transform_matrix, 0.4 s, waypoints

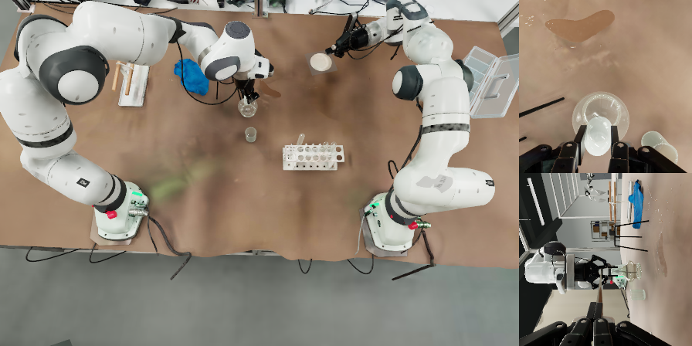R 618 -277 162, -47 88 0, -1 0 -100, 3. L 403 50 127, 3 -5 -100, -75 -67 1, 28. Camera -227 -6 1080, 32 0 -95, 4 -100 2
right matrix: 0.880 -0.005 -0.474 0.618 0.474 0.000 0.880 -0.277 -0.005 -1.000 0.002 0.162; gripper: 0.003
left matrix: 0.665 -0.746 0.033 0.403 -0.745 -0.665 -0.049 0.050 0.059 0.008 -0.998 0.127; gripper: 0.028

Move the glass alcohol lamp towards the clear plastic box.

right matrix: 0.880 -0.005 -0.474 0.618 0.474 -0.001 0.881 -0.277 -0.005 -1.000 0.002 0.162; gripper: 0.000
left matrix: 0.664 -0.747 0.036 0.457 -0.745 -0.665 -0.042 -0.045 0.056 0.001 -0.998 0.129; gripper: 0.000
